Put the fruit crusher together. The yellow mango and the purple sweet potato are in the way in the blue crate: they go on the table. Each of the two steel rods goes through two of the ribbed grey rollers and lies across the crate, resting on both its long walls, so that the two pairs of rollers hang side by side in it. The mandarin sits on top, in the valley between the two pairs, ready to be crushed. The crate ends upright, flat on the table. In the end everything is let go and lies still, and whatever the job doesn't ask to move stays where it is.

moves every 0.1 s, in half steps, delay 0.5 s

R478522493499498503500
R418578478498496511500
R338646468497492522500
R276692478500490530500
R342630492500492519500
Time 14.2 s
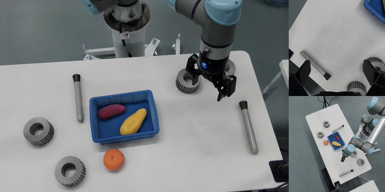C563 R548677341508598482570481431089

R341622512501494521500
R346610525502492518500
R339612532503494520500
R428548517503496508500
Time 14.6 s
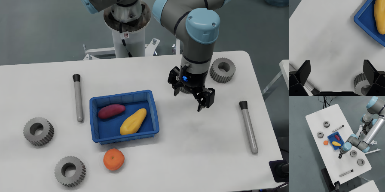C563 R529694338501598481574487434089

R482512504
hold
hold
hold
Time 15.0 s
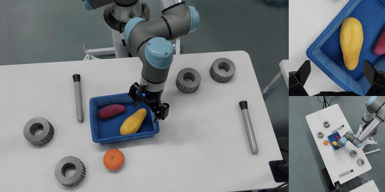C563 R501716339489598482578497437089

hold
R499512496500500500480
R496524495500500500480
R496532495500500500482
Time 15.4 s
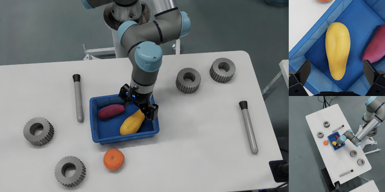C563 R492722341486598483579500439089

R494532496
R496532495
R494528496
R497528497
R495530498
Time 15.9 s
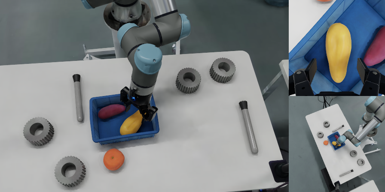C563 R492724341486597482579500439070

R496534495
R494534496
R496534495
R495528498
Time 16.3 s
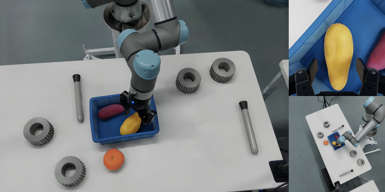C563 R491729340486597482579500439069

R497520497
R497514499
R500510500500500500460
R500504500500500500460
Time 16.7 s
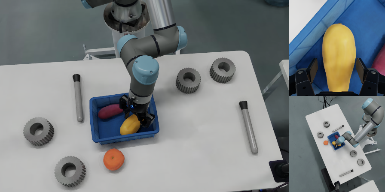C563 R490735339486597482579500439069

R498502501500500500460
R499502503500500500460
R499502503500500500460
R501502502501500502460
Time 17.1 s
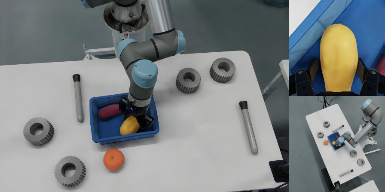C563 R490739338486598482579500439068

R501490504
R503478508
R505468507
R506464504
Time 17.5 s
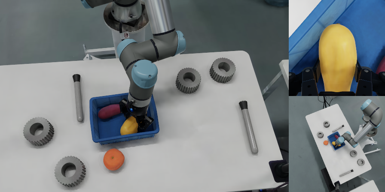C563 R490739338487597482579500439055

R506464504
R506464506
R506464506
R508464504
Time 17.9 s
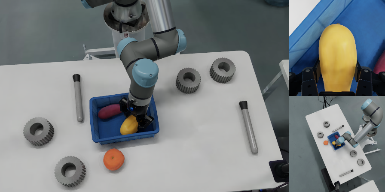C563 R490737339486597483579501438055

R505464502
R504464501
R502464499
R501464497
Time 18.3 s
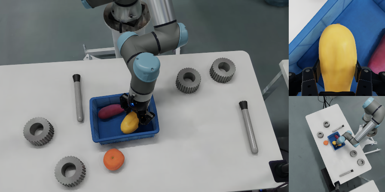C563 R491731340486597483579501438055

R500464500
R500464500
R500464500
R501464497
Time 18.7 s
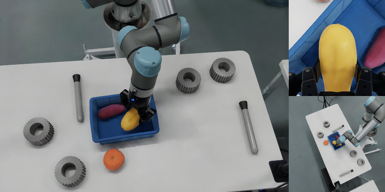C563 R491725340486597483579501438055

R502476499
R502488499
hold
hold
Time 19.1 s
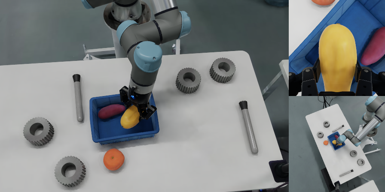C563 R491719340486597483579501438055

hold
hold
hold
hold
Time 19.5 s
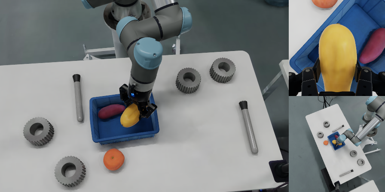C563 R492716340486597483579501438055

R525502487
R595508456
R682520427
R741532420
R738538441
R673532468
R583520488
R520508497
hold
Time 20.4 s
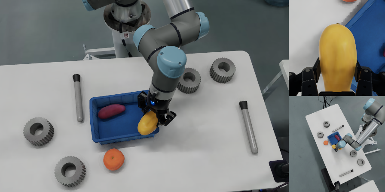C563 R513717332486597482579500438055

hold
hold
R500514500
R500526500
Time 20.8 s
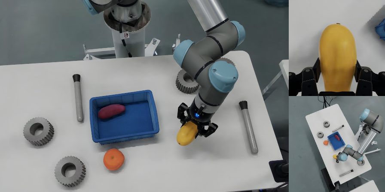C563 R540722326486597482579500439055

R500534500
R498534501
R498534501
R498534501
R498534501
R498534501
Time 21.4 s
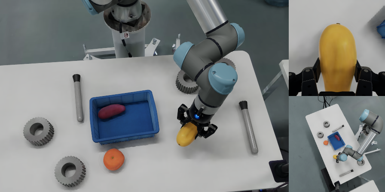C563 R541725325486597482579500439055

R498536501
R498536501
R498534501
R498526501
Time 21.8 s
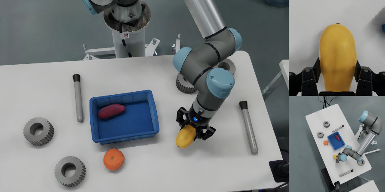C563 R541730326486597482579500439055

R498520501
R498510501
R498506501
R499502498500500500521
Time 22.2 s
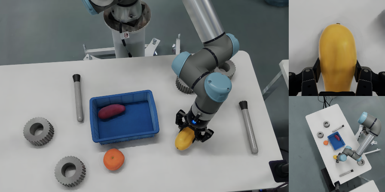C563 R540737326486597482579500439055

R499502498500500500521
R500502500500500500521
R500500500500500500513
R501488502
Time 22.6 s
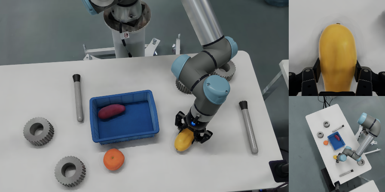C563 R540740326486597482579500439055

R504476505
R506466504
R508462506
R506462506
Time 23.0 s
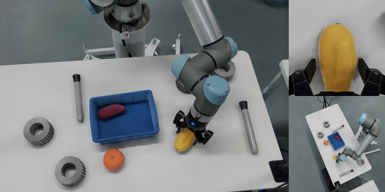C563 R540740326486597482579500439074

R506462506
R505476502
R507476502499500498483
R508472504499500498483
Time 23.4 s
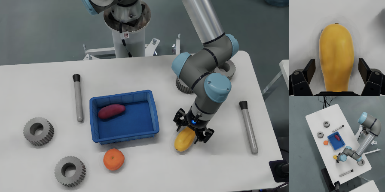C563 R540736326485597483579501438075

R506462504508512499485
R504462505520526501500
R503476501517524500500
R501482502518524502500
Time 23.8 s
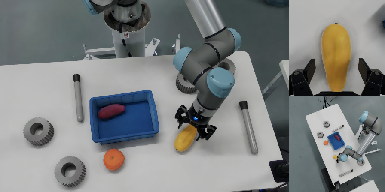C563 R541731327485597483579501438074

R501478502520526501500
R501480502517522500500
R501492502506510500500
hold
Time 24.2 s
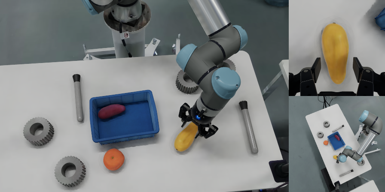C563 R542725328484598491573505432058

hold
hold
hold
R466494499502502499500
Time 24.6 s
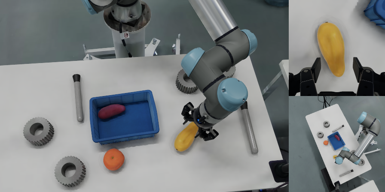C563 R542722328483599503563513423058

R370484499504506501500
R251472510509510501500
R170466539510514503500
R275476536507510502500
R289480556506510500500
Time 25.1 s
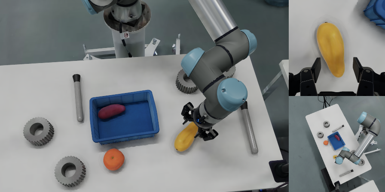C563 R541722328483598503563513423058

R306484569508510499500
R302484577506510500500
R414490539
R478498510
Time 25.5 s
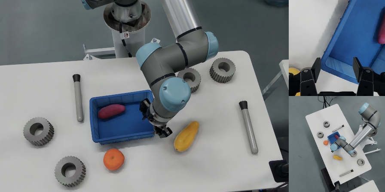C563 R499718332482598509557518420058

hold
hold
hold
R498508501506510500500
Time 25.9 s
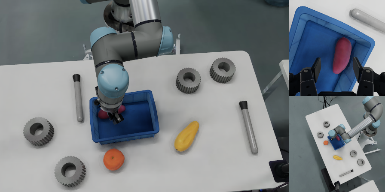C563 R468715342483598514553521418058

R499516503513518500500
R501522502519526500500
R501522502520526501500
R500522500520526501500
R499524503518524502500
R498528505511516500500
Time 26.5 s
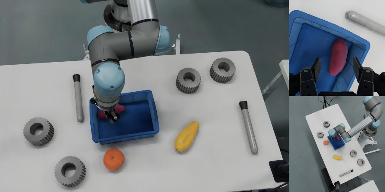C563 R465715344483597514552521417058

R497530510504508501500
R495532510
R496532512
R496534512
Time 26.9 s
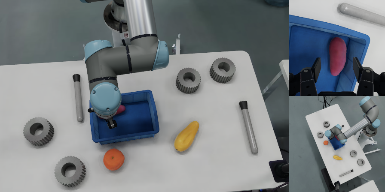C563 R465719344486595528538532413058

R495528510
R495528510
R495530510
R496534512
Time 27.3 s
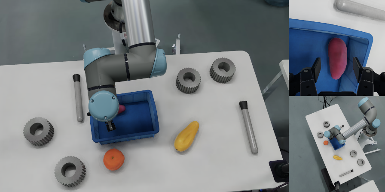C563 R465724345488593534532536412058

R495534510
R494532513
R495528510
R496522508
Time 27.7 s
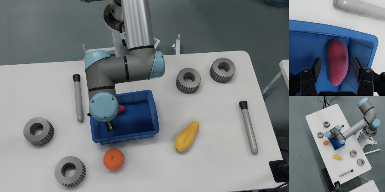C563 R464729347488593534532536412058

R498516505
R497510503500500500460
R497504503500500500460
R498502501500500500460
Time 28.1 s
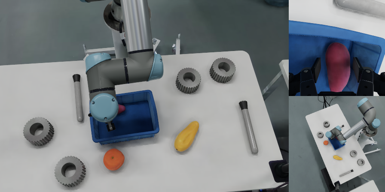C563 R463735349488593534532536412058

R498502501500500500460
R498502501500500500460
R498502501500500500460
R501490497
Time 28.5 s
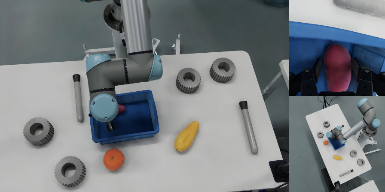C563 R463737350488593534532536412049

R502478493
R504468488
R504466488
R506468487
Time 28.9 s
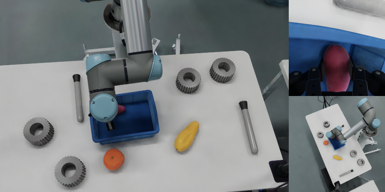C563 R463737350488593533532536412042

R506466487
R506466487
R506466487
R504468492500482500490
R502466495500466500490
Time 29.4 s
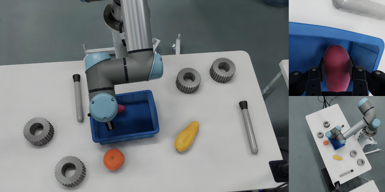C563 R463733348488593534532536412042

R499464498500454500490
R500464500500456500490
R500478500500472500490
R502478499500470500490
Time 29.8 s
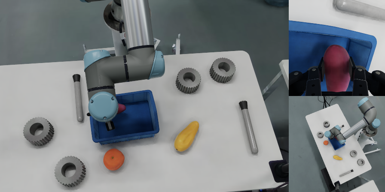C563 R464727346487593534532536413042

R501474497500466500490
R502464499500454500490
R499466498500454500490
R499466498500454500490
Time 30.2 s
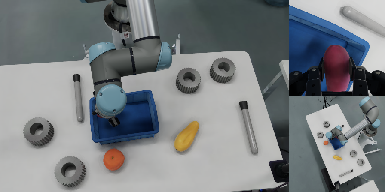C563 R464721346479593530553536424042

R499466498500454500490
R502464499500454500490
R502466499500454500490
R502478499500472500490
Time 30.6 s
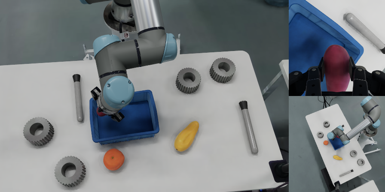C563 R464716346473593524569536438042

R502490499499488498490
hold
hold
hold
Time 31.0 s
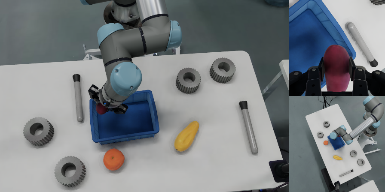C563 R464710346467593516585536461042

hold
R519502487500498500490
R577510454500492500490
R665524414500484500490
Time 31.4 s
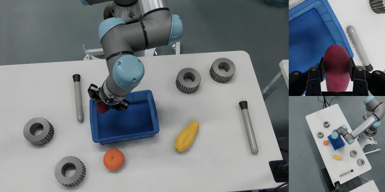C563 R464709346466593512588536469042

R749542394500476500490
R811562402500470500490
R713546443500480500490
R728556466500480500490
R755566488501478502490
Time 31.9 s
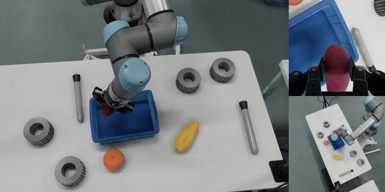C563 R472709341466593511589536471042

R726558492501480502490
R694556514501484502490
R669552523500486500490
R673552527500484500490
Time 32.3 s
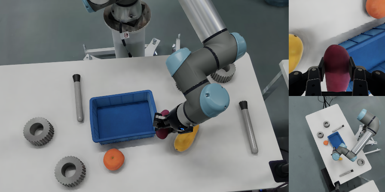C563 R517718325465594506592535485042

R574526516502492499490
R519508506
R501504502
hold
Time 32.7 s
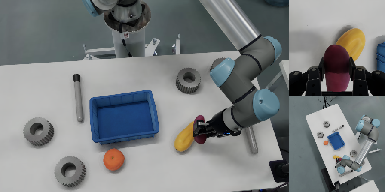C563 R556728325464593502593536495042

R500504500
hold
hold
hold
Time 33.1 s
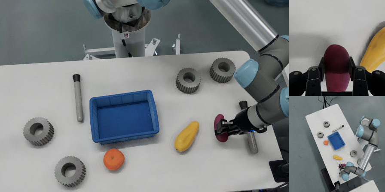C563 R572732327464593500593536500042

hold
R500512500
R500524500
R500534500
R500522500
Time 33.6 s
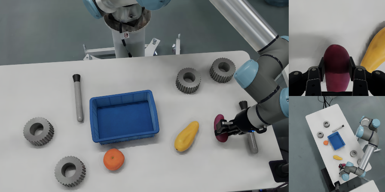C563 R572733328464593500593536500042

R499516503
R499510503
R499510503
R500506500
R500502500500500500523
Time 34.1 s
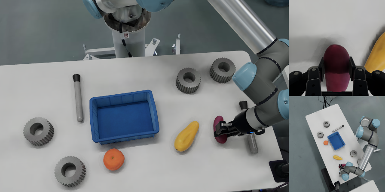C563 R572736327464593500593536500042

R500500500500500500523
R500500500500500500523
R500502500500500500515
R504490501
